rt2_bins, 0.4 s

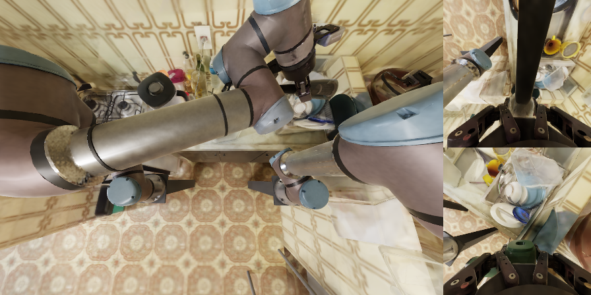R 340 -699 329, 0 0 -100, 56 -83 0, 65. L 346 -295 472, -1 -64 -77, 100 -2 0, 55. Camera 52 -18 833, 25 1 -97, 1 -100 -1

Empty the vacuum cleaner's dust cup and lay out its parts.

0 82 69 92 128 128 67 184 128 128 128 128 128 128 212
